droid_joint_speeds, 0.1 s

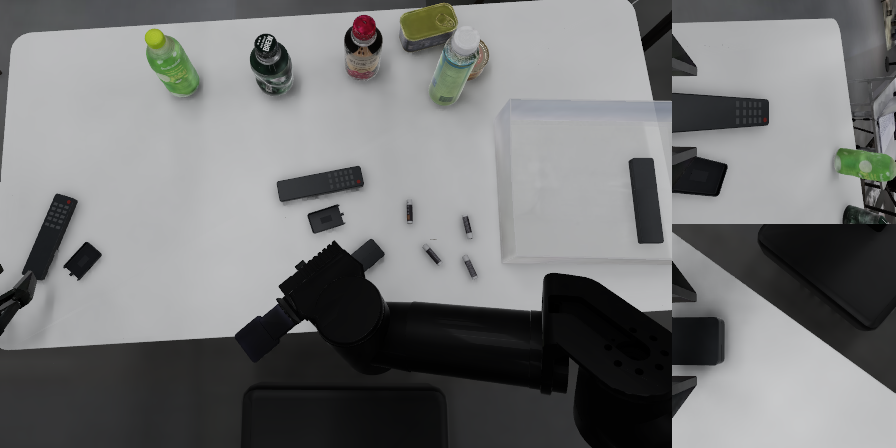R joints -58 -12 102 -86 17 42 63, 354 36 29, 0 0 -100, 76 65 0, 56. L joints 4 67 -44 -63 68 -26 -22, 379 540 60, 80 -24 -54, -29 -96 0, 54. Camera 304 1 853, 20 2 -98, 1 -100 -2

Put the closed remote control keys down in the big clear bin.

[0.00, 0.00, 0.00, 0.00, 0.00, 0.00, 0.00, 0.48, 0.00, 0.00, 0.00, 0.00, 0.00, 0.00, 0.00, 0.49]
